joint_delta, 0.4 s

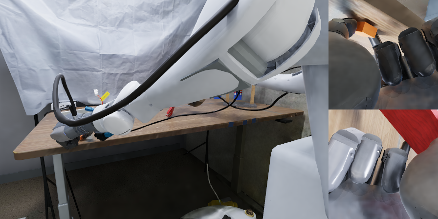R joints -53 -13 -26 -104 39 -31 -30, 582 37 108, 36 92 -11, -51 30 81, 49, tips -75 -136 221, -75 -198 222, -31 -144 124, -10 -148 122, 4 -150 111. L joints 98 20 -18 -109 15 21 23, 333 554 9, 65 -10 -75, 14 99 -1, 17, tips -48 147 223, -47 175 224, -23 143 133, -3 147 129, 11 154 117. Camera -321 512 228, 90 -39 -20, -40 -92 0

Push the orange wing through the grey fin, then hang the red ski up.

R500500500500500500500454t500500500i500500500 L531502479417499552478483m500500500
